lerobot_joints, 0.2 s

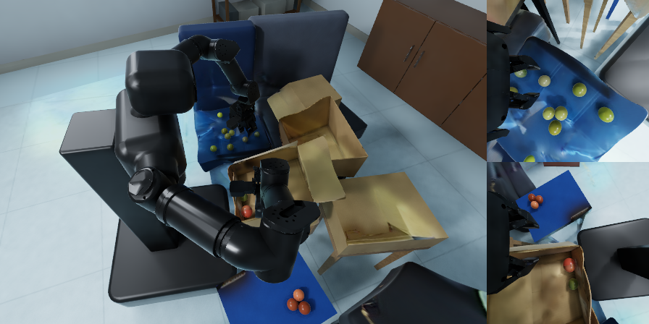R joints 71 -130 -43 -131 7 5 63, 304 -193 252, -2 -10 -99, 30 95 -10, 62. L joints 85 143 15 -77 -4 -19 -18, 398 386 66, 0 0 -100, -53 85 0, 52. Camera 110 -566 1126, 17 57 -80, 96 -28 0
{"right_j1.pos": 70.6, "right_j2.pos": -129.9, "right_j3.pos": -43.3, "right_j4.pos": -130.7, "right_j5.pos": 7.3, "right_j6.pos": 5.1, "right_j7.pos": 63.3, "right_grip.pos": 59, "left_j1.pos": 85.2, "left_j2.pos": 143.2, "left_j3.pos": 14.6, "left_j4.pos": -76.8, "left_j5.pos": -3.7, "left_j6.pos": -18.7, "left_j7.pos": -18.0, "left_grip.pos": 50}

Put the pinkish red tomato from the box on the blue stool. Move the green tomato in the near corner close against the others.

{"right_j1.pos": 75.9, "right_j2.pos": -143.5, "right_j3.pos": -47.6, "right_j4.pos": -130.3, "right_j5.pos": 5.2, "right_j6.pos": 10.4, "right_j7.pos": 62.2, "right_grip.pos": 60, "left_j1.pos": 85.2, "left_j2.pos": 143.2, "left_j3.pos": 14.7, "left_j4.pos": -76.8, "left_j5.pos": -3.7, "left_j6.pos": -18.7, "left_j7.pos": -18.0, "left_grip.pos": 51}
